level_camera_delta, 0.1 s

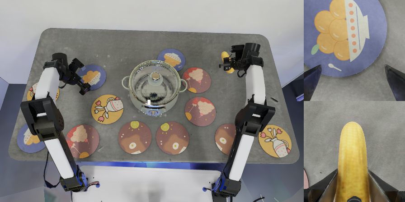R 433 869 585, -8 83 55, 99 1 14, 37. L -321 907 471, 23 95 22, 74 -2 -68, 88. Camera 944, 3 92 39, 100 -3 0

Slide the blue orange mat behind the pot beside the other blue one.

R500500500500500500493 L494501505518509484500
